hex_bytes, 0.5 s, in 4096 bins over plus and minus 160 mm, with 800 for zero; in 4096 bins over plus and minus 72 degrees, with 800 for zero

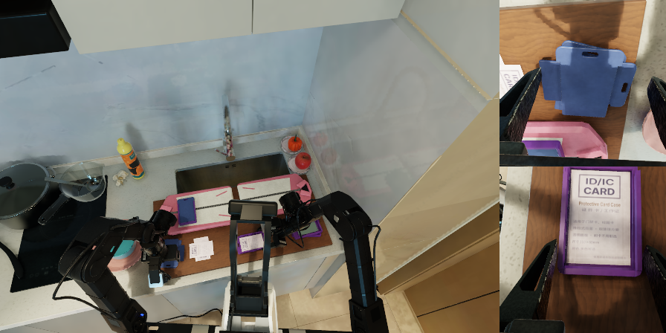R 60 1040 402, -74 66 -14, -20 -1 98, 66. L -278 1003 312, 0 100 -1, -99 0 -11, 82. Camera 1071, 1 82 57, 100 -1 0

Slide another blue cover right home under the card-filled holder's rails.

8077FB8067FD8087FE7057FC8008078057FF8171DE
